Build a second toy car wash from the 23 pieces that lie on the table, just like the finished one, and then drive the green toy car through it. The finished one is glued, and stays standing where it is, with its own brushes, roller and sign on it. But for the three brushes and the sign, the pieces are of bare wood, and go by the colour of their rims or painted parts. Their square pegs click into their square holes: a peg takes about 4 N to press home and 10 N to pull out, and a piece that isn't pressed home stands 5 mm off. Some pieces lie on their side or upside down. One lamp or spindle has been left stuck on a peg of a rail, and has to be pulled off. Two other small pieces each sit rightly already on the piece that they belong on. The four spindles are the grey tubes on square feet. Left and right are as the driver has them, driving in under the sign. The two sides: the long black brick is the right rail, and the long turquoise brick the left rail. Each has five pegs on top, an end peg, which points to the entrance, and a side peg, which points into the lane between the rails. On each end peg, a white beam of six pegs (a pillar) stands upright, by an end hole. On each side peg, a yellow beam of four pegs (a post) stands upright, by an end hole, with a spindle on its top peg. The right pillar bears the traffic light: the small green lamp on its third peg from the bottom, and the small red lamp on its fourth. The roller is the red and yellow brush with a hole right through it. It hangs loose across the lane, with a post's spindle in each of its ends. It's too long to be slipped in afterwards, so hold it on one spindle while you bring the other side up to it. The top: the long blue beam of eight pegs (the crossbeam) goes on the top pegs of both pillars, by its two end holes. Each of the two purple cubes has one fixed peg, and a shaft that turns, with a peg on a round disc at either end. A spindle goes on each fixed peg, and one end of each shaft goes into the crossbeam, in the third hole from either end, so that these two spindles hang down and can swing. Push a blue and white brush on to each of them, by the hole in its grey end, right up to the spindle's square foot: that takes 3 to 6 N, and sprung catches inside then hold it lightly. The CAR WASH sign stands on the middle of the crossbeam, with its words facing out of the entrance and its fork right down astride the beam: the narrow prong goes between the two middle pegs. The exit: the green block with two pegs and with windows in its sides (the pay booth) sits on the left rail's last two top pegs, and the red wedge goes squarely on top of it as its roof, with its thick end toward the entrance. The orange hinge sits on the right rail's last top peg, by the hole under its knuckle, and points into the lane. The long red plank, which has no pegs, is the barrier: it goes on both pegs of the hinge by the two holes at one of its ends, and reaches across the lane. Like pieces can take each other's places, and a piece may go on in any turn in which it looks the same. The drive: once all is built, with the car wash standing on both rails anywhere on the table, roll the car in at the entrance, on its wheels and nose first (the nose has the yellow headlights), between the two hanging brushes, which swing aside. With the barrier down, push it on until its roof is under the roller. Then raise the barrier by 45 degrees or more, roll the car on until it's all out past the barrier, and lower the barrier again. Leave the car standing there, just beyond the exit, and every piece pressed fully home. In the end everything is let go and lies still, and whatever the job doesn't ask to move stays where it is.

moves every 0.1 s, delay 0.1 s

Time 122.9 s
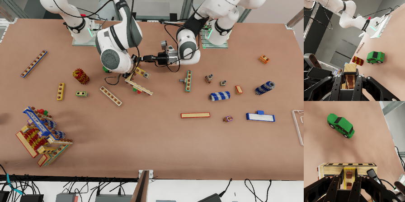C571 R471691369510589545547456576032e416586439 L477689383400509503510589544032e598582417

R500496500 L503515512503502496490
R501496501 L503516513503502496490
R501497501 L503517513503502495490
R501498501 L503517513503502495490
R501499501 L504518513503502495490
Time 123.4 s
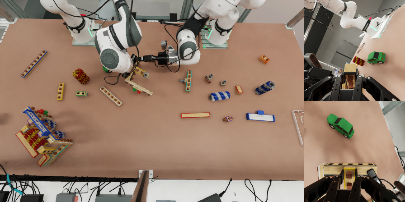C571 R471691369511589545548456576032e415585439 L477688383400509503509589544032e598582417

R502499501 L504518513503502495490
R502499501 L504519513503502495490
R502499501 L504519513503502495490
R501500501 L503516511503502495490
L503514510502502496490
L503513509502502496490
R501500500 L502511508502501496490
R500501500 L501508506502501497490
L501508506501501497490
L501508506501501497490
L501508506501501497490
R500502501500500500526 L501508506501501497490
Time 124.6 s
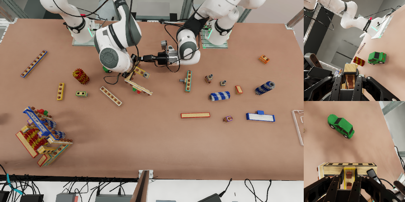C571 R471690369511589545547456576032e415585439 L477688383400508503508589544032e598582416

R500502501500500500526 L501509506501501497490
R500502501500500500526 L501509506501501497490
R499503501501500500519 L502509506501501497490
R496508501501500501506 L502505503
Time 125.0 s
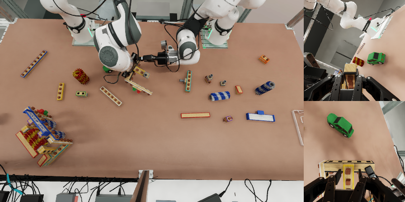C571 R473687369513589544547456576058e414584439 L477690384400509503509589546032e598582416

R493513501 L502501500
R493514501 L502498499
R494513499 L501497499
R496510498 L501496500
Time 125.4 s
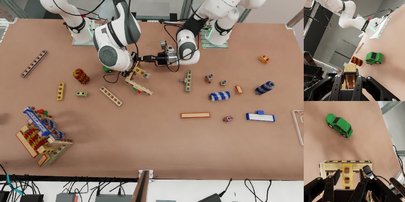C571 R471689370512589545548455576058e414584439 L477691384401510503510588546032e597583416

R498506496 L501496500
R500502496 L501496500
R501499496 L501497500
R501498497 L501498500
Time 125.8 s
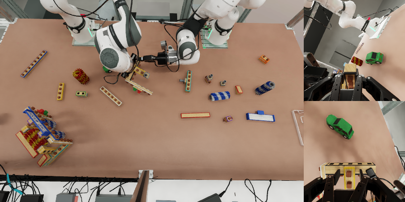C571 R470691370510589545548456576058e415585439 L477690384401510503510589545032e597582416

R502497497
R502497498
R502498499
R502498500
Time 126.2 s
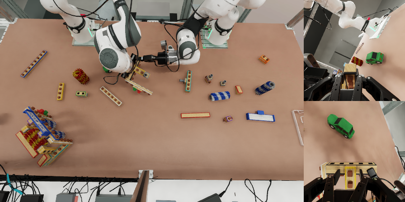C571 R471691369511589544548456576058e415585439 L477690384401510504511589545032e597582417

hold
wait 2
R497487494
R494474488
R493473488
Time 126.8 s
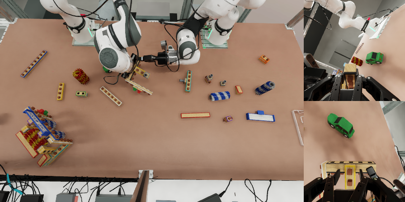C571 R471689368512589544547456576058e414585439 L477690384401511504511589545032e597582417

R479476490
R465482494
R453485498
R446486503 L505502496495501498490
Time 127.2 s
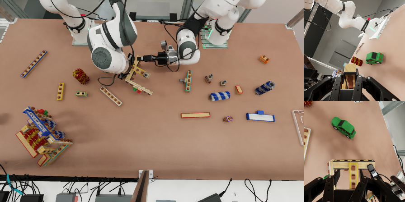C571 R465683362512589543548457576058e412583438 L477690384401511504511588545032e597582417

R444486507 L508505491490501496490
R443486511 L511507487486502494490
R458489514 L508504488488501495490
R459490514 L508504488486502495490
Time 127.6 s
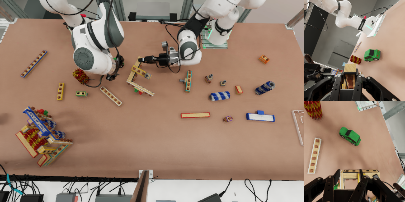C571 R451680360512589544548457576058e407580438 L480692382401516504516591538032e598581417

R458492514 L508504487484502495490
R454492512 L509506486482503494490
R452492512 L511508482479504493490
R452492512 L513510479476505491490
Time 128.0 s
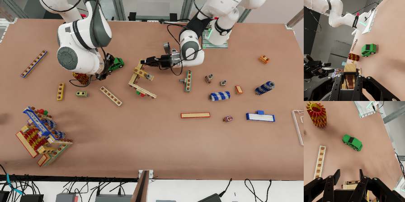C571 R439678360511589544549456576058e401576438 L484694379403522504523594525032e599580418

R459493513 L514511476474506491490
R466494514e462481507 L514511474473507490490
R479497514e468485506 L514511474473508490490
R489499513 L514511474473509490490
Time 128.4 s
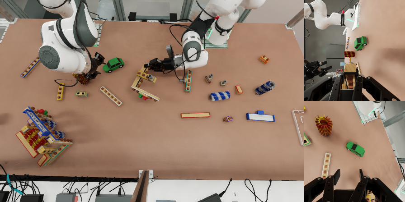C571 R428676360511589545549456575058e396573439 L490697372406534504534594500032e600579419

R494500511 L514512474474510490490
R496501510 L514512475474511490490
R497502509 L513513474475511490490
R498501509 L513513474475512491490
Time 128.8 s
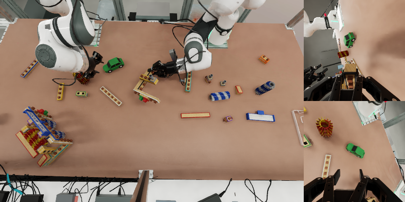C571 R427676361511589545548456576058e393571439 L496701365411545504543587474032e600579420

R500499507 L513513474475513491490
R500497504 L514514474476514491490
R500497502 L514515474476514490490
L514516474477514490490
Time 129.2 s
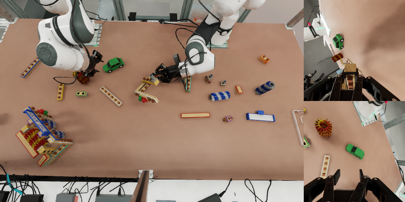C571 R426676363512589545547455576058e390570440 L502704359417555504546573449032e600579420

L513517474477515490490
R500502499 L512518474478516490490
R500502498 L512520474479517490490
R499502498 L512523473479518490490
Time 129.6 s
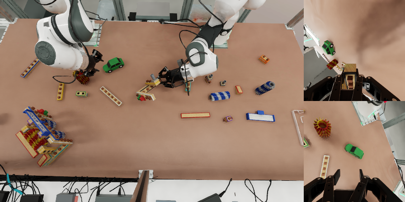C571 R427675363512589545547455576058e389570440 L509706352425566503543552427032e600579419

R499502498 L511526473480518491490
R498502497 L511528473480519491490
R498502497 L510531474481519490490
R498502497 L510532474482520490490
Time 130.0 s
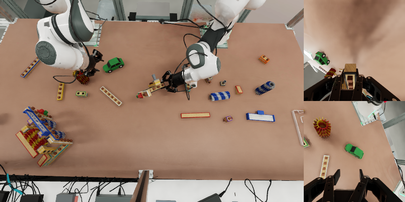C571 R427675363512589545547455576058e389570440 L514710346432573503534535413032e599581418

R499502498 L509533474482520490490
R499502498 L509533475483521490490
R500501498 L509534475484521490490
L509535475484522490490
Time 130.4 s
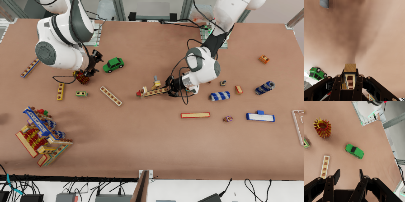C571 R426676363511589545548456576058e389570440 L519716341442581503519517403032e597583415

R501499498 L507536478485521491490
R501498498 L505536481487520492490
R501498498 L502534485490516493490
R501498499 L499532489494511495490
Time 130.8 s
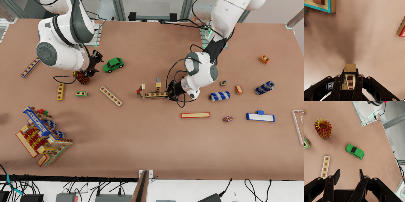C571 R426676363511589545548456576058e390570440 L523722336450587502502503400032e594587412

L497529491496507498490
L496526494497505499490
L497525494498504500490
L496523495499503500490
